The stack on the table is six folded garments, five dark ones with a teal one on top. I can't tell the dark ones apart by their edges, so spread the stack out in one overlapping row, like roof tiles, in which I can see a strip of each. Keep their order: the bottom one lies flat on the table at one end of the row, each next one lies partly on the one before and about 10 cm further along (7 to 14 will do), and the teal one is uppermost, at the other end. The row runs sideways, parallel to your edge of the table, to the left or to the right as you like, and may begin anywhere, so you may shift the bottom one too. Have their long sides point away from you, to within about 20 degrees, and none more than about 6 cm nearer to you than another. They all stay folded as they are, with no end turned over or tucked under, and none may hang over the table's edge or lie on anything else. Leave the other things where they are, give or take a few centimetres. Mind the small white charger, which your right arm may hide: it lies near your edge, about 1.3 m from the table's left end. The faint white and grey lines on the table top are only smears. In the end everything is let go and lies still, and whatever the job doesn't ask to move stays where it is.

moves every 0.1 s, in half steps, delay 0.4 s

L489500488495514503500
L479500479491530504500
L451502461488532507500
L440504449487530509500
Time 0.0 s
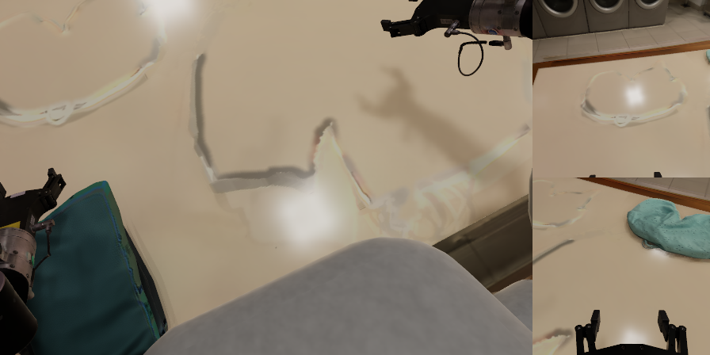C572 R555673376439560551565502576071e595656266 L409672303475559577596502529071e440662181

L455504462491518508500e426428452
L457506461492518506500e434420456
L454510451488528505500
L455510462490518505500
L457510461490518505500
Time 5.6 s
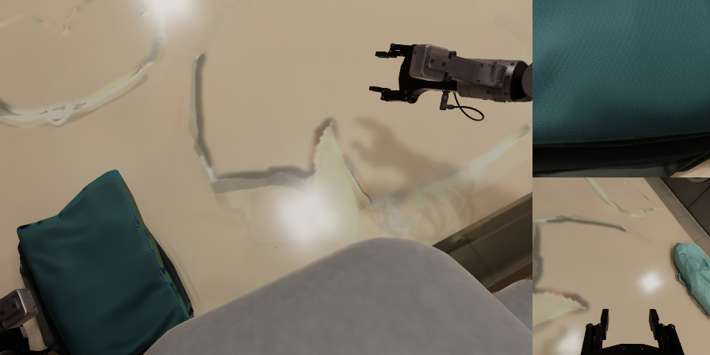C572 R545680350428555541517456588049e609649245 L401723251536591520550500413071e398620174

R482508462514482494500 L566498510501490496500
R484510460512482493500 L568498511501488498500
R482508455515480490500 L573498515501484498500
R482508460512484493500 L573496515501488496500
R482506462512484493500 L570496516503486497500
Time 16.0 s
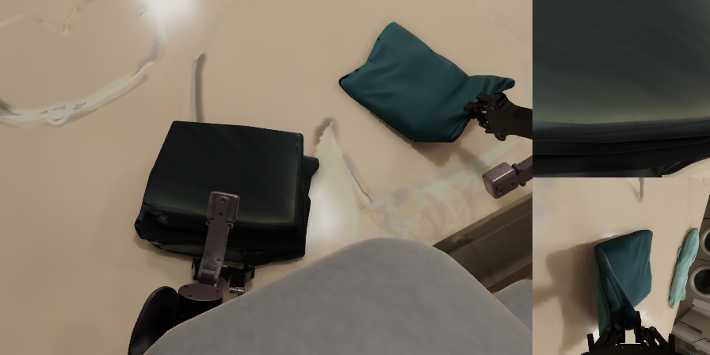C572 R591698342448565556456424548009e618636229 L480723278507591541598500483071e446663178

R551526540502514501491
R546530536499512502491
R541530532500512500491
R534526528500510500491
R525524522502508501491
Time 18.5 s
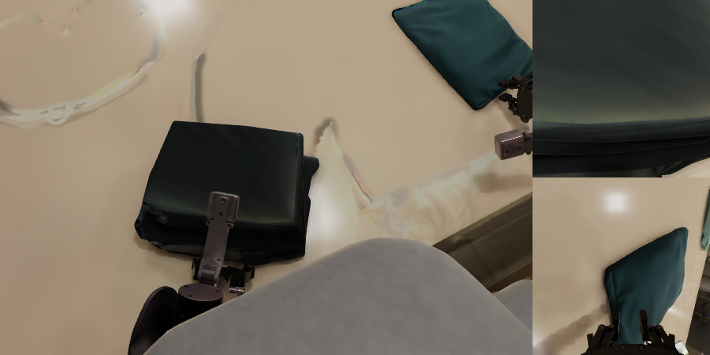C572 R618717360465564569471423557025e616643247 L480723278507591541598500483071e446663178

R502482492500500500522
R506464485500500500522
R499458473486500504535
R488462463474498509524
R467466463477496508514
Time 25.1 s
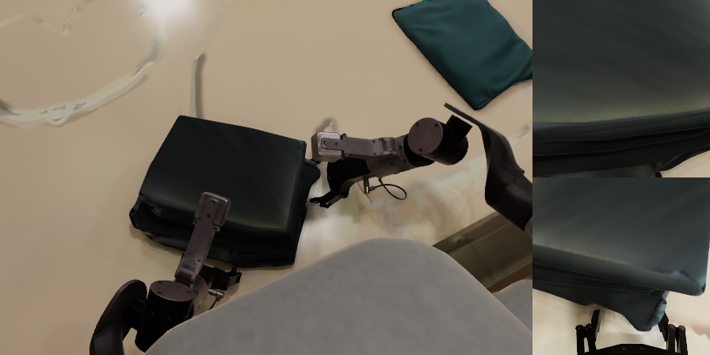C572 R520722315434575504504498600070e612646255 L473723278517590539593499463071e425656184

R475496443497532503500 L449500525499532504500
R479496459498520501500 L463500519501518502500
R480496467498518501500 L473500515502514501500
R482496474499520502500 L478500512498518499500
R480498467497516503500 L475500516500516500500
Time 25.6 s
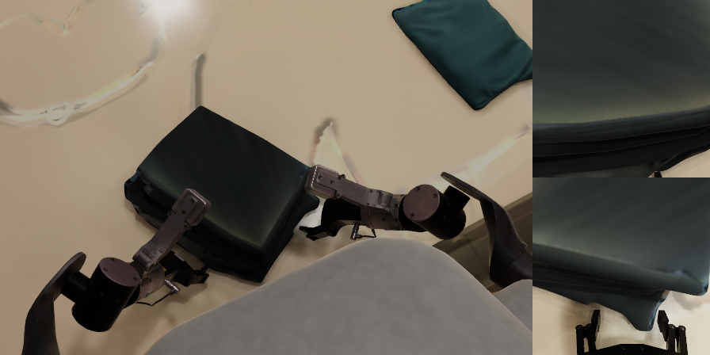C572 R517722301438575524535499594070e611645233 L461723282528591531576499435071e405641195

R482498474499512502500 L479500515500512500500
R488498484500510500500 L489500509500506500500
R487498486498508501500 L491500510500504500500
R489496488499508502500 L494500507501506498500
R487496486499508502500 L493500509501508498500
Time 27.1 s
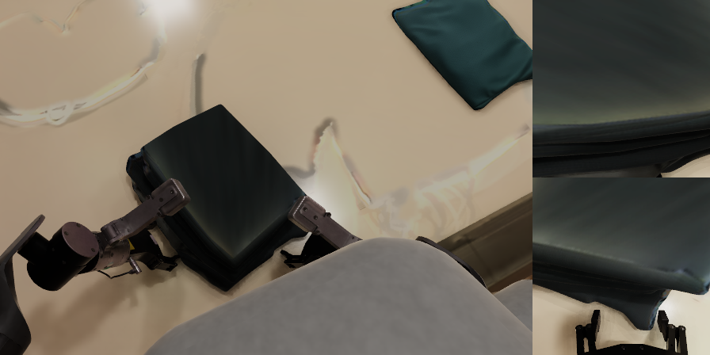C572 R511722290446574539559500581070e601644213 L451723289534591524556501417071e400633206

hold
hold
hold
hold
hold
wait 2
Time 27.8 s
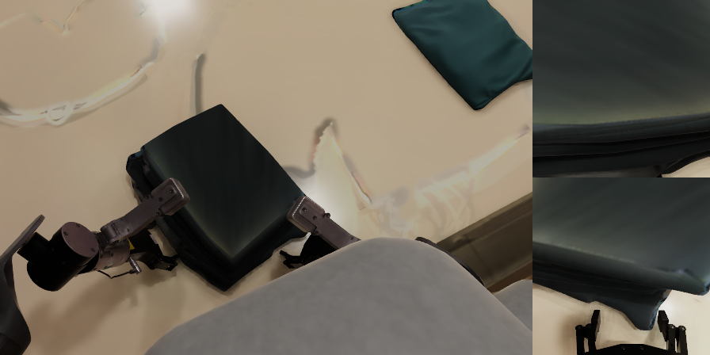C572 R510722290446574539559500581070e600644212 L452723289534591524557500418071e400633206

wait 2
R512498501501508502500 L487498494501500498500
R524496503505514505500 L474498490
R521484500503516503500 L463490491501500496500
R514478496499516498500 L458480501503498497500
R486480492499522498500 L459466513504496499500
R466492486499528498500 L468458518504496499500
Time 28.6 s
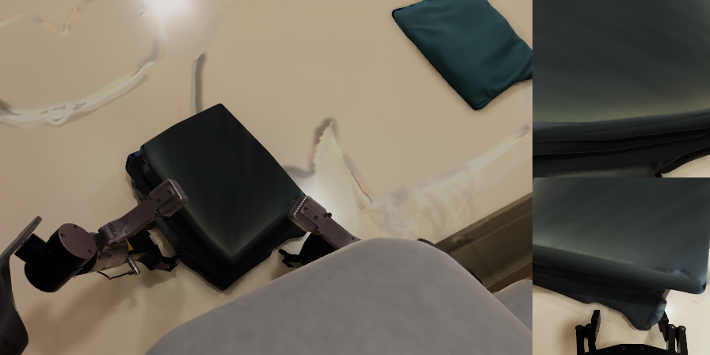C572 R510721290445572542561501579070e599644211 L451723288536590524556500417071e399632205

R460504487496524499500 L482454526505498497500
R467512493497518497500e470520502 L489458530505498497500
R483518501499510498500e497524524 L492472550
R489522501 L492484564502498499500
R505534495499496496500 L500494552
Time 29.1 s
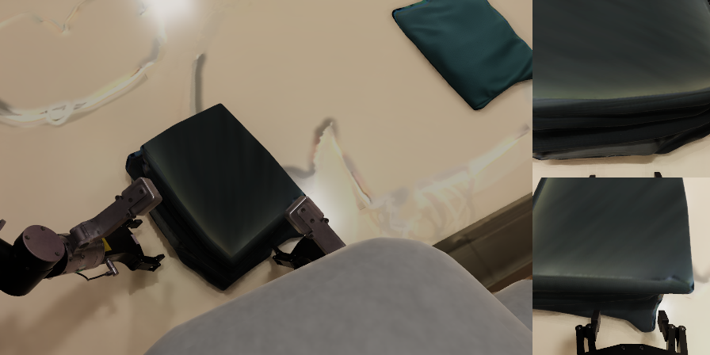C572 R507716289453571552575500567070e592642203 L446716289540588526556499417071e397628202

R516544486499494496500 L506498529
R518534487499496496500e529504523 L512500516
R520526489498498493500e527504522 L514500516
R518526488496498493500 L528500525
R518526488496500493500 L543498531
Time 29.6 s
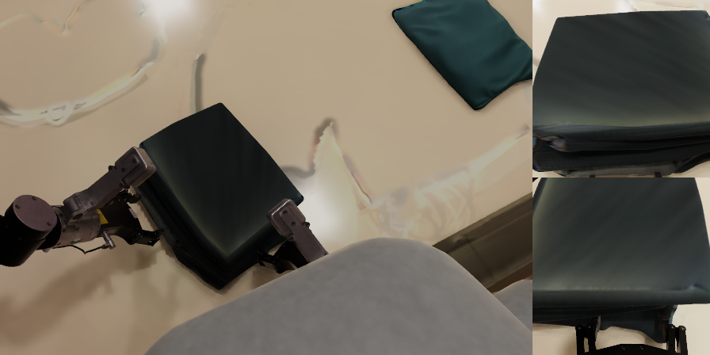C572 R501719289455570555578501563070e589646205 L447711299542586528556499417071e398629208

R518524488496500493500 L555498532
R518524488496500493500e515500513 L555498532
R518524488496500493500e516502515 L555498532
R518524487496498493500 L553498532
R518524487496498493500 L554498530
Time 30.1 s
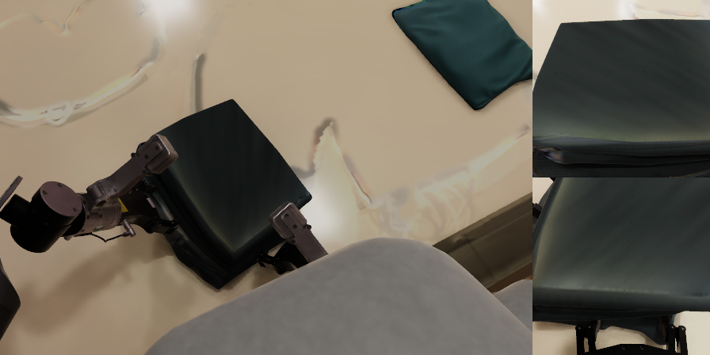C572 R501720289453569555577501564070e592647208 L455711303541587528557499418071e401632214

R518524488495500495500 L556500529
R516524488495500495500 L552502527e535524531
R513522485495498495500 L554502524e535524529
R509522482493498494500 L513504491
R509522482493498494500 L462502466
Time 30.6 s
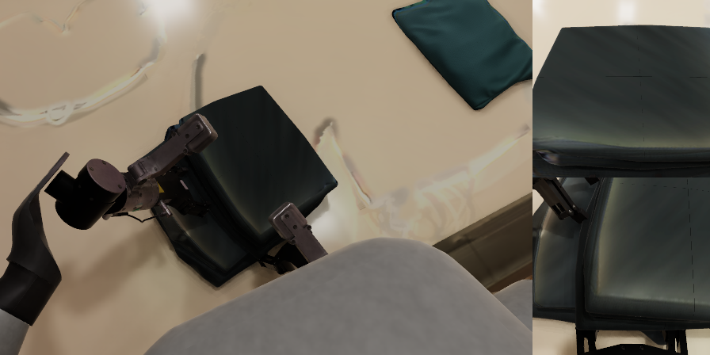C572 R502720290454569555577500564070e594647210 L468711311541587528557500418071e407636222

R509522482495498496500e512500510 L436504455
R511522482495498496500e514500510 L451500476
R513524483493498494500 L452498480
R513524483493498494500 L441496475
R513524483495498495500 L421500469
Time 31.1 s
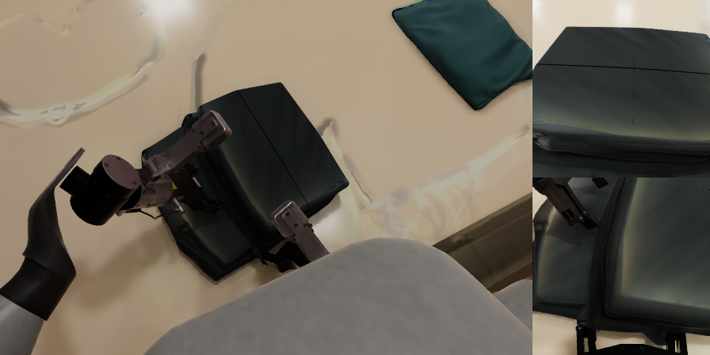C572 R502720290454569556578500563069e594647210 L471710310542586528556499417071e408638223

R513524483495498495500 L441498479
R513524483493498494500 L441502479
R513524483493498494500 L435502473
R513524483493498494500 L422506467
R513524483495498495500 L442504477
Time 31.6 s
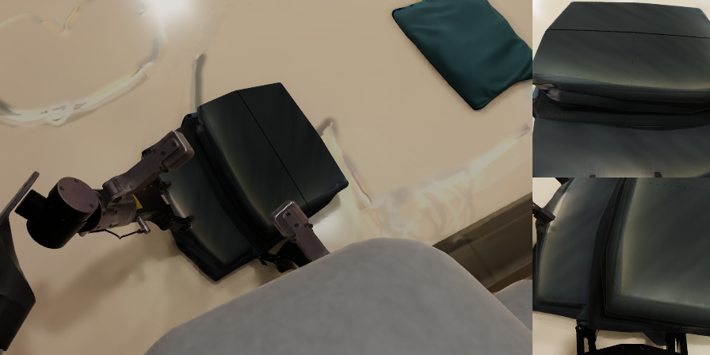C572 R502720290454569556577501563070e595647212 L458710303542586528556499417071e402633213

R513524483495498495500 L449516481
R513524483493498494500 L447526481
R514524481493498494500 L460534487499494504500
R514524481493500494500 L484536498499490504500
R513524483495500495500 L519522514499492502500
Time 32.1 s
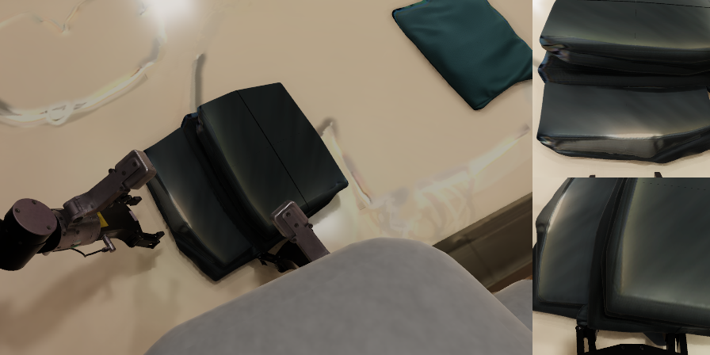C572 R502720290454569556577501563070e595647212 L446711297543586528556499417071e398629206

R513524483495498495500e509498507 L540510522
R514524481493498494500e510498507 L551500531
R514524481493498494500 L555500532
R513524483494498492500 L557500533499502502500e527530535
R513524483493498494500 L557498535501506502500e529528537
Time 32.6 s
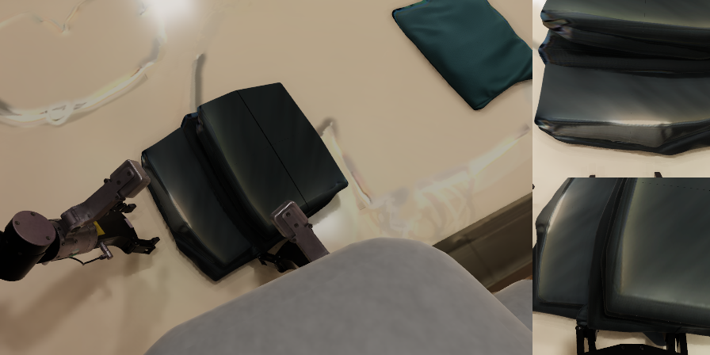C572 R502720290454569556577501563070e595647212 L444717296541586530559500420071e399631205

R513522483495498495500 L563496535502508499500
R515522484495498495500 L559498535500508500500
R515524484495500495500 L551500533500508500500
R515524484493500494500 L547498532502508501500
R514514487494500492500 L504494509502504499500
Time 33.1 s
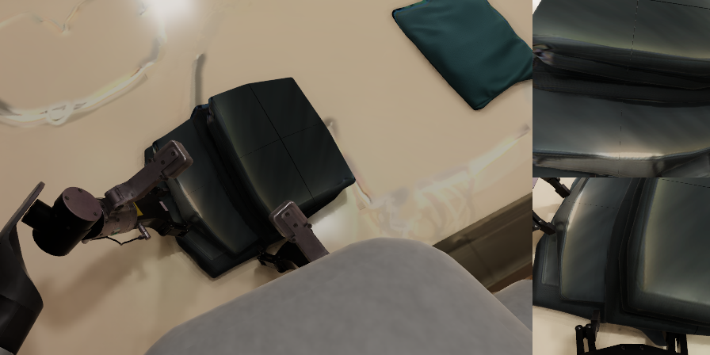C572 R502720290454569555577501564070e596648213 L459717303541587528557500418071e405637214

R511504491494500492500 L473488492505500495500
R508500494495500495500 L456490485505498495500
R507502498 L469496491
R529490487 L480472496505498491500
R549478474 L486446498511498482500
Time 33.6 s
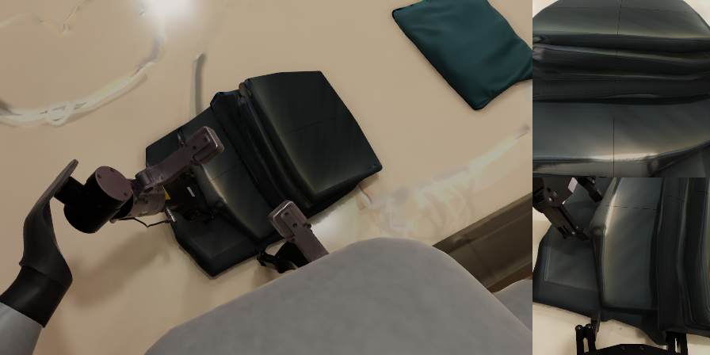C572 R502719290454570554577501564070e596647213 L469716308545585526551499414071e409639221

R543488481 L479464500507496491500
R524502490 L485492500
R513506499 L493500502
R513506499 L493500504
R513508499 L493500504
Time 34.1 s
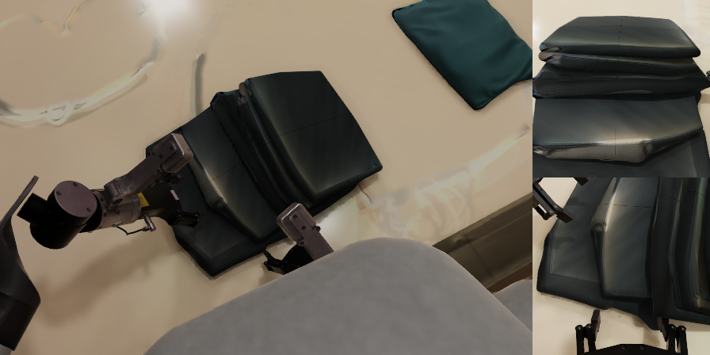C572 R505716286454571553577501564070e599644211 L465709306553579531552499414071e404637213

R513508499 L493500504
R508506500 L493500502
R506506500 L495500503
R504504499 L496500501
hold
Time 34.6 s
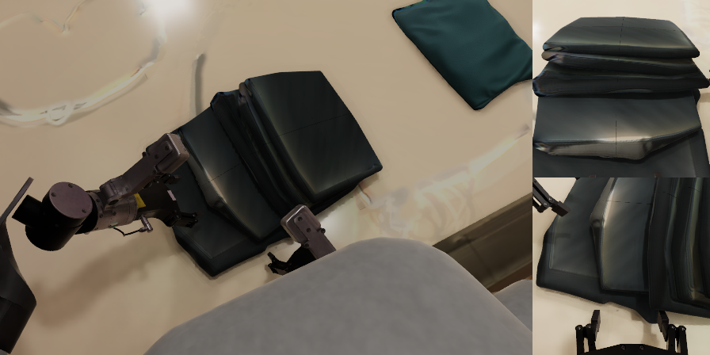C572 R507715286455572553577501564070e600643210 L464708306553579532552499415071e404637212

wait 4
L504518507496504505500
L506536514492508512500
L518540518491508516500
L519536520491506516500
L529522521495506509500
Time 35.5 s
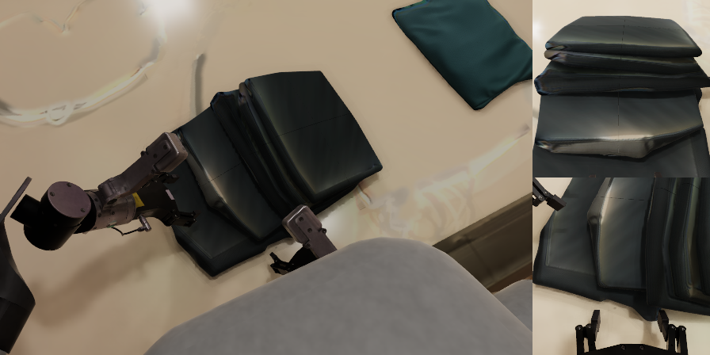C572 R508716286456572553577500564070e601642210 L463709306552580531552500415071e404637213

L534508520
L537502517498504499500
L537502515
L506490500504504493500
L470484481508502488500
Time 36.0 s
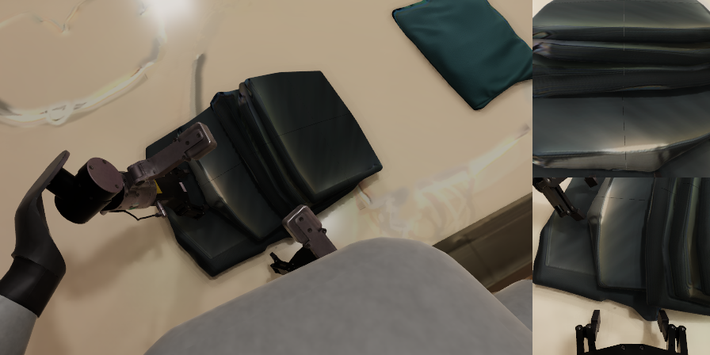C572 R508716286456572553577500564070e601642210 L467716311544587524548500412071e409638224

L468466480506498485500
L490448491507496483500
L532458513508496488500
L555482526505496491500
L566492525502500492500
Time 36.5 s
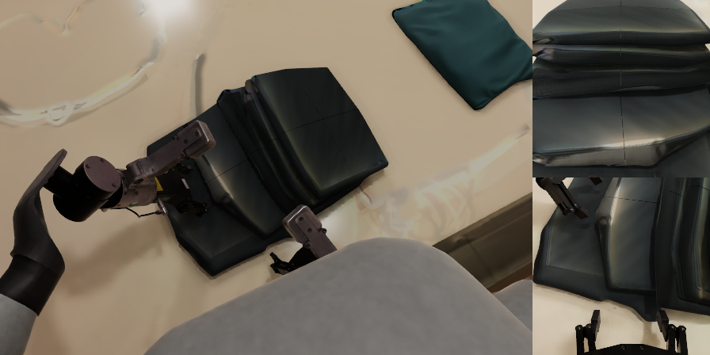C572 R508716286456572553577500564070e601642210 L467714312548584526547500412071e409638224

L561500528502500494500
L564506531
L566508529501500496500
L563510526
L561512526
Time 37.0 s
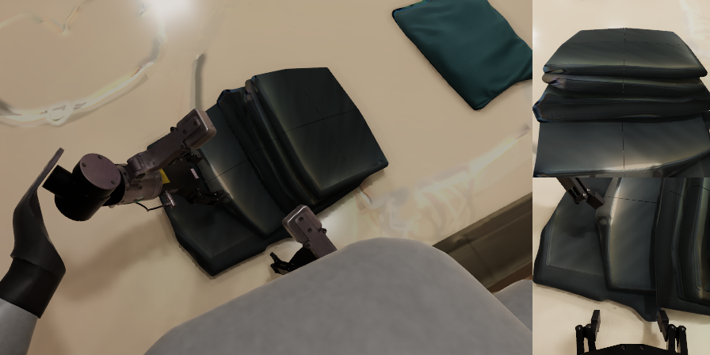C572 R508716286456572553577500564070e601642210 L475708316554578531549500413071e410640223

L553510519
L539508515
L528506512
L528506510
L501498496501502498500e502506492
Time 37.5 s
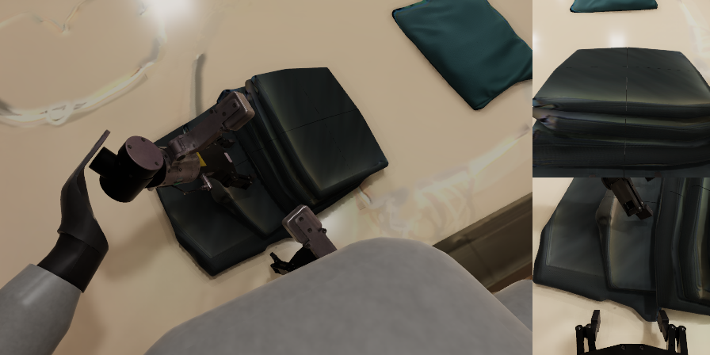C572 R508716286456572553577500564070e601642210 L490709323556577532550500413071e419643232

L478490483501504498500
L468488480501504496500
L480492488
L487472488504504493500
L490448485505508489500
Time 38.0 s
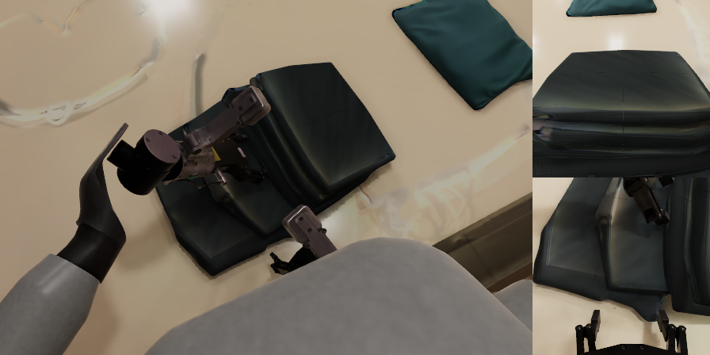C572 R508716286456572553577500564070e601642210 L493710325556576531549500413071e422644234

L492464491504506493500
L498486499
L505498497
L505498497
L502498499
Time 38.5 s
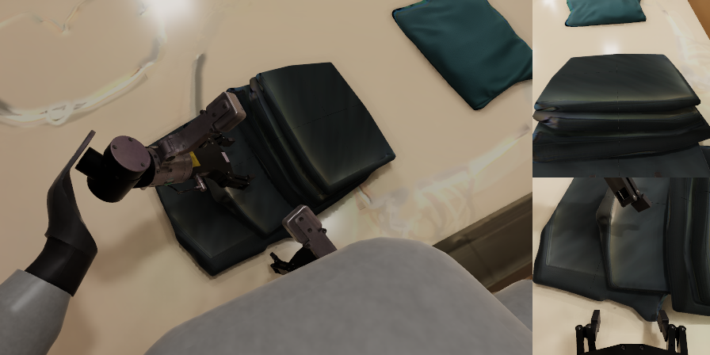C572 R508716286456572553577500564070e601642210 L488704321561573531545500411071e417643229

L502500499
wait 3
R514500502505494495479 L526492503502504492500
R530500504509486490479 L552486509506508485500
R549498512510484486486 L567490519509506482500
R561496520510486486500 L568498526510500480500
R544498515507492491500 L545502519506498487500
R543496516507490491500 L543510518
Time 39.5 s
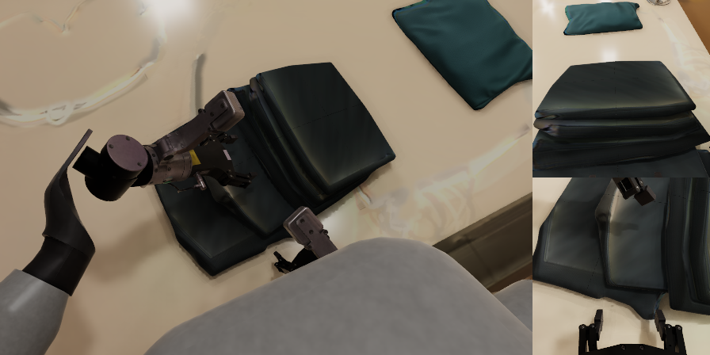C572 R510717286456572553575497566058e603641211 L491701322565569531543500410071e417643229

R554492522507486490500 L554514530
R543494518506490493500 L546510521
R543494518506492493500 L541508522
R554494522509488490500 L548512528
R541496518507490491500 L540506520
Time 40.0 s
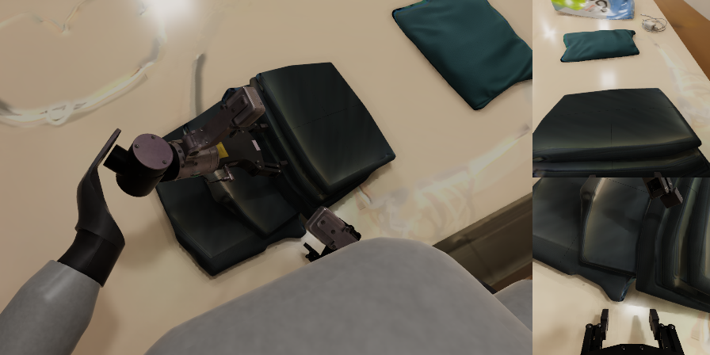C572 R523716290458573554567485573050e612635217 L505702327572560534542500409071e425647233

R539496517507490491500 L542508520
R549494524509488490500e523466513 L552514529
R541496518507490491500e516474509 L541514522
R545498519505492491500 L543510523
R553496526507488490500 L551514531
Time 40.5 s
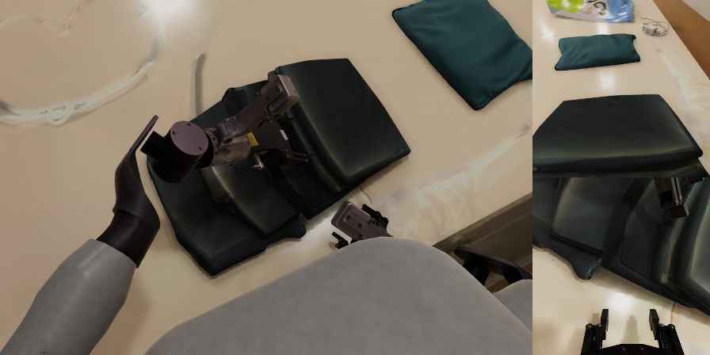C572 R534716295458573554559476577050e621628223 L516704332573560533542500409071e435647240

R542498520507490491500 L546508521
R545498519505490491500 L540508520
R555496526508488488500 L543514525
R542498520507492491500 L536506519
R528500512504494495500 L478504498502504507500e469468520
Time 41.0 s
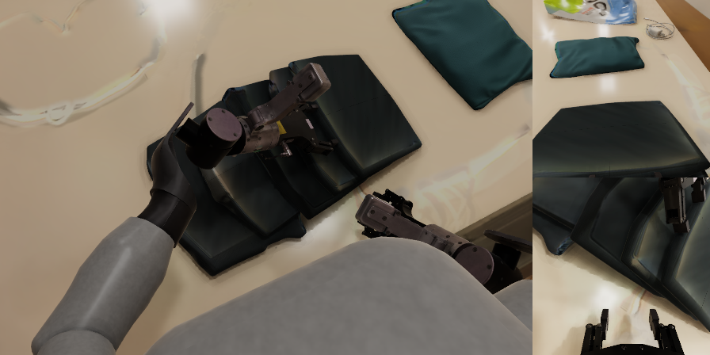C572 R546715300459573555549467580050e626620227 L528706338573560533542500409071e446646247

R527498514504492495500 L447494483
R532498518504492493500 L438490476
R535500516505492491500e504486499 L445486476
R538498519507490491500e503486497 L441480475
R545498525507490491500 L434476475
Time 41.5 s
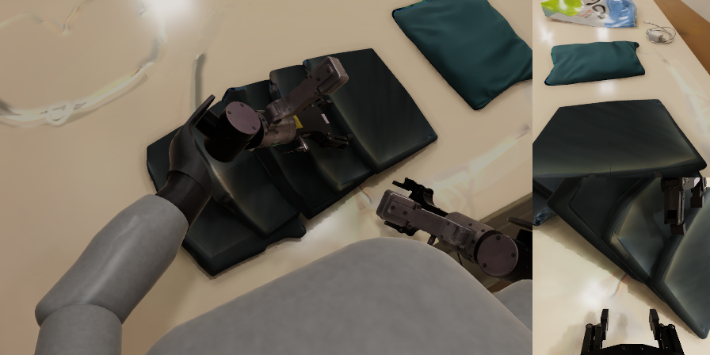C572 R556714305460573556541460582050e629614230 L532707340573560533542499409071e448639254

R545498523507490491500 L438478478
R545498525507490490500 L438486478498500506500
R549498526507490490500e500494494 L432492474497500510500
R543498525507490491500e496500486 L438494478497500510500
R552498529507490490500 L446510476498500508500
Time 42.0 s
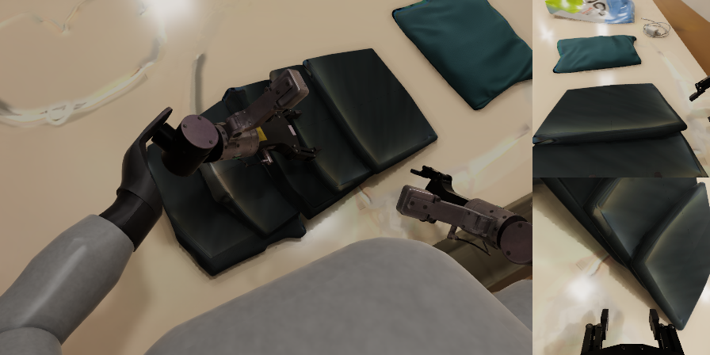C572 R565713311461573556531453583050e631610232 L517704333573560533541499409071e431639247

R559498535508488488500 L452522478498500508500
R540498526505492491500e496508491 L469520485496500505500
R538500526505492491500e494516484 L501514498
R550496537509490490500 L521512508
R539496530509492492500 L519510507
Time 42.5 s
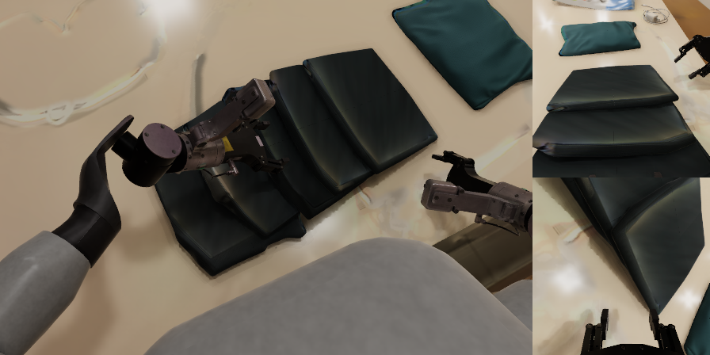C572 R577713318462573557519446582050e631608232 L503703328569565532542500409071e420636242

R538498527507490491500 L531512515e532516513
R548498535508486488500e496518501 L549516526e549520524
R540500528507492491500e493524490 L543508518
R536496533508494494500 L540510520
R545498540507488490500 L548514528
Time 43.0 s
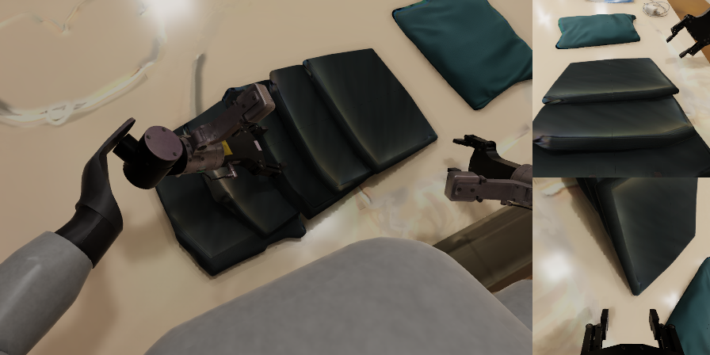C572 R587712325463573558507440580050e631609233 L503706328568567531542499409071e422636242

R537498531507492491500 L542508520
R534498533507492491500e499516512 L537510517
R545500540507488490500e498518520 L540514522
R536498535507492491500 L535506514
R533498537507492491500 L493486494
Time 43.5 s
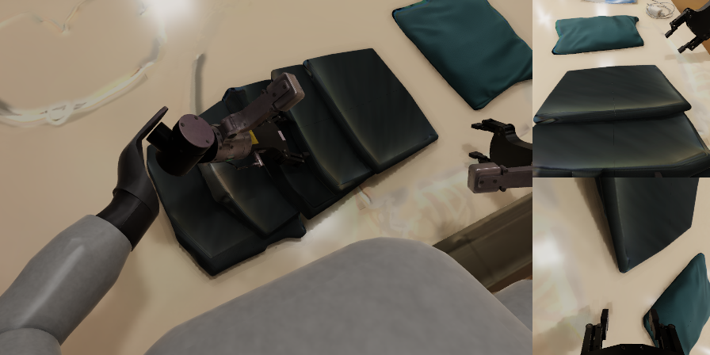C572 R598712333464572559494435576050e631611236 L515709333568567530542499409071e432639248

R540500543509488490500 L458468480
R532500532507492491500 L463472490
R530502534505490491500 L474470497502496501500
R537504546507486490500 L474462495502494501500
R529502537507492491500 L478472498
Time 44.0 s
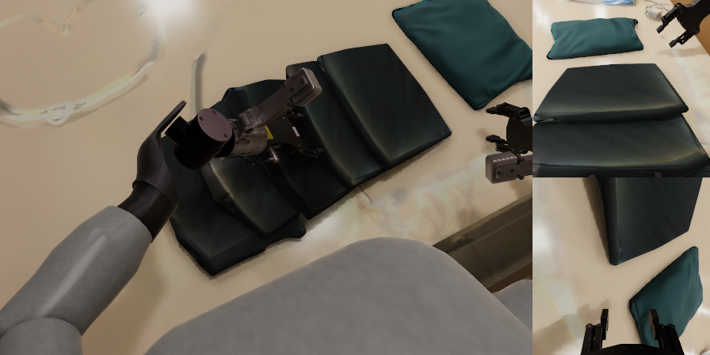C572 R608712341464572560482432571050e631613241 L519709334568567530541499409071e436639250

R516502523504494493500 L468470497
R513502518504490493500 L452460495500496500500
R516502525507490491500 L438454497502494501500
R510502515504494495500 L439458495502494501500
R501502504 L435462494
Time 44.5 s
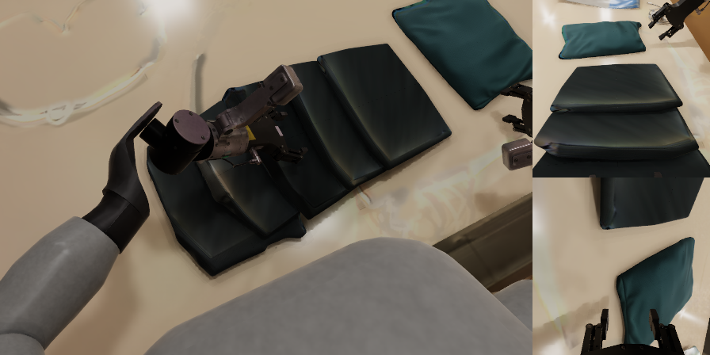C572 R616713350465571561471430565050e632614249 L512702332567567532544499410071e426637245

L433464495500496500500
L432468497500494500500
L438472497
L449478498502496501500
L459480499e483498479
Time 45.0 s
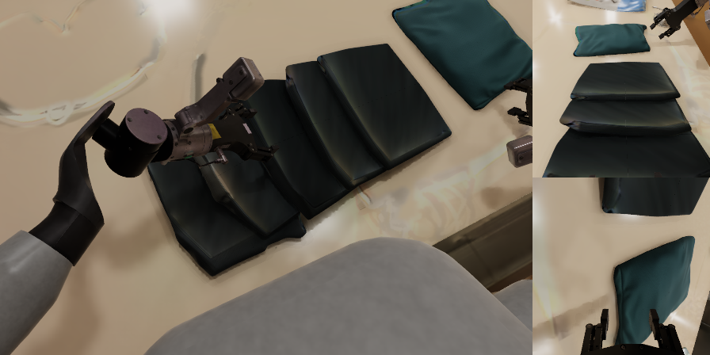C572 R618713353465571561465429562050e631615253 L497693330566567535547499412071e416633239

L473486499e492502485
L479492500500496500500
L479494500
L479494500
L484492499
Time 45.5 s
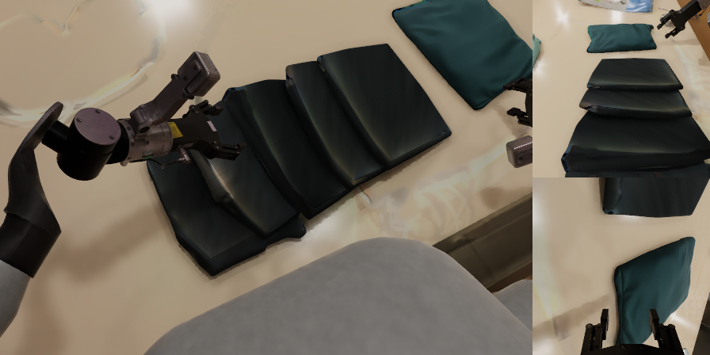C572 R618713353465571561465429562050e631615253 L484687329565567537550500413071e409630234

L485492500500498500500
L487492501
L487494502
L487494502502498501500
L489494503
